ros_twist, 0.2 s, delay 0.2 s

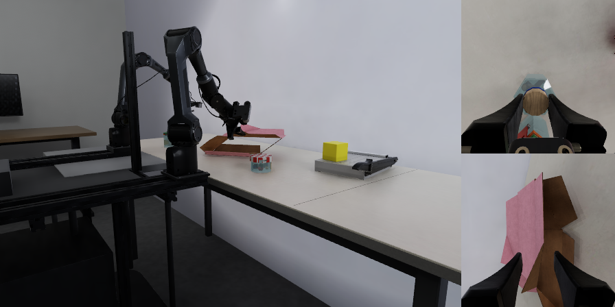R 348 -152 134, 82 21 -53, -45 -33 -83, 43. L 360 319 107, 16 -7 -99, -32 -95 1, 33. Camera -471 -1174 271, 58 79 -18, 80 -60 -1

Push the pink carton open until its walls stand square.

right_twist: {linear: {x: 0.028, y: -0.015, z: -0.009}, angular: {x: -0.04, y: -0.14, z: -0.07}}
right_gripper: {position: 0.044}
left_twist: {linear: {x: 0.026, y: 0.075, z: -0.002}, angular: {x: -0.01, y: 0.00, z: 0.36}}
left_gripper: {position: 0.000}
